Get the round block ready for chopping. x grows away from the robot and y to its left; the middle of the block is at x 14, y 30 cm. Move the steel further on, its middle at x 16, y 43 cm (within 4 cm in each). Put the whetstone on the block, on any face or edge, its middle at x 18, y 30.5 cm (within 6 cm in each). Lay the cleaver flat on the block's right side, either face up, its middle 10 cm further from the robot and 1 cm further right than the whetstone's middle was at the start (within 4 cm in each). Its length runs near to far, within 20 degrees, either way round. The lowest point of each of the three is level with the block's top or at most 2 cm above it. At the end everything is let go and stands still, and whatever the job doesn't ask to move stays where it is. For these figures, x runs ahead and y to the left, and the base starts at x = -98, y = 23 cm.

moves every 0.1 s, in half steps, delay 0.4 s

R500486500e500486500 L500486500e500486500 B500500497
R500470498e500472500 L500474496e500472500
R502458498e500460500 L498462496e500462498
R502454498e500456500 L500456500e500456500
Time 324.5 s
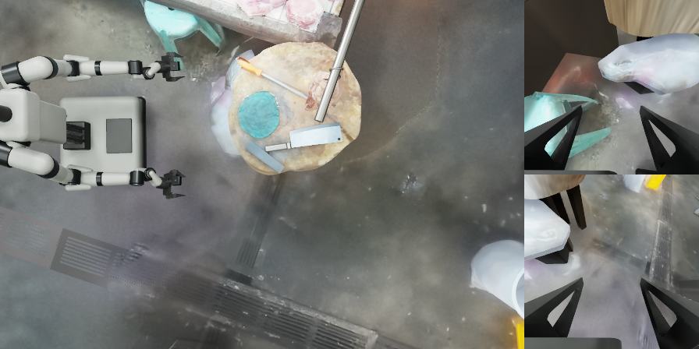C588 R385999239572567485501478403089e269987251 L384999384573567515501521402089e268987371

R502454498e500454500 L500456498e500456500
R500454500e500454500 L500456498e500456500
R500454500e500454500 L500454500e500456500
R500454498e500454500 L500454500e500456500
R502454498e500454500 L500456498e500456500
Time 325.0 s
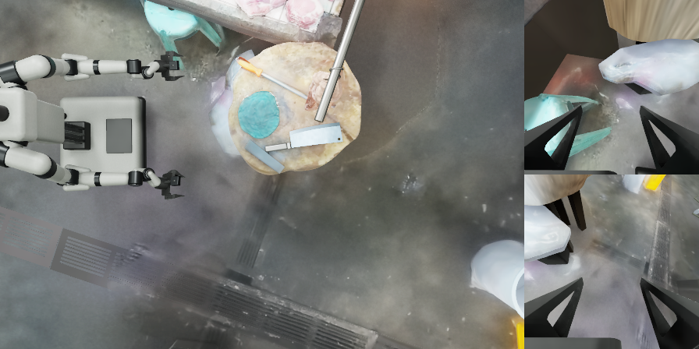C588 R385999239572567485501478403089e269982251 L384999384573567515501521402089e268982371

R502454498e500456500 L500456498e500456500
R502454498e500456500 L500454500e500456500
R500454500e500454500 L500454500e500456500
R500454500e500454500 L498456500e500456500
R500454498e500454500 L498456498e500456500
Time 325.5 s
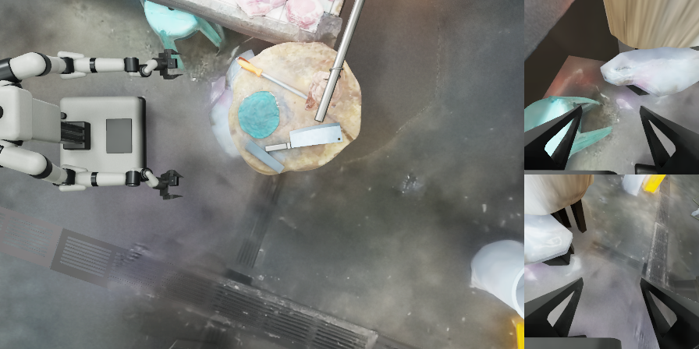C588 R385999239572567485501478403089e269973251 L384999384573567515501521402089e268973371

R502454498e500454500 L500456498e500456500
R502454498e500456500 L500456500e500456500
R502454498e500456500 L498458500e500456500
R500454500e500454500 L500456500e500456500
R502452500e500454500 L500456500e500456500
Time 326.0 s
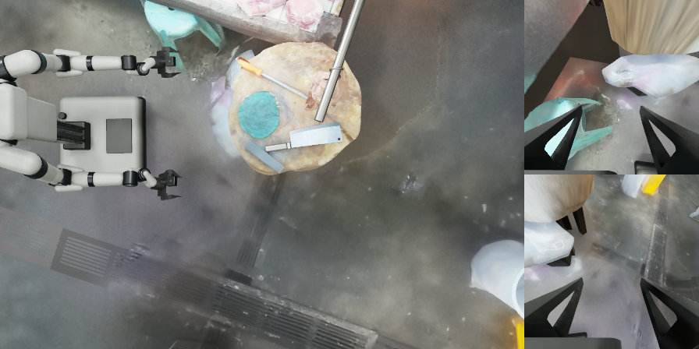C588 R385999239572567485501478403089e269964251 L384999384573567515501521402089e268964371

R502454498e500454500 L500454500e500456500
R500468498e500468500 L500468498e500470500
R500482500e500482500 L500484498e500484498
R500492498e500494500 L498496500e500494500
R502496498e500496500 Le500498500
